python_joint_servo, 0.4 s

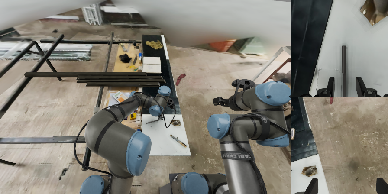R joints -92 -54 -111 -78 82 15, 332 -432 479, 46 -16 -87, -32 -95 1, 88. L joints -116 -113 -100 -58 92 48, 472 -126 137, 0 0 -100, -96 -27 0, 36. Camera -41 10 1027, 62 -3 -78, -2 -100 2
right.servo_j([-1.600, -0.939, -1.942, -1.362, 1.438, 0.253])
right.gripper.move(0.088)
left.servo_j([-2.029, -1.965, -1.749, -1.007, 1.602, 0.830])
left.gripper.move(0.036)

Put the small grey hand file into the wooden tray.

left.servo_j([-2.031, -2.018, -1.785, -0.918, 1.602, 0.828])
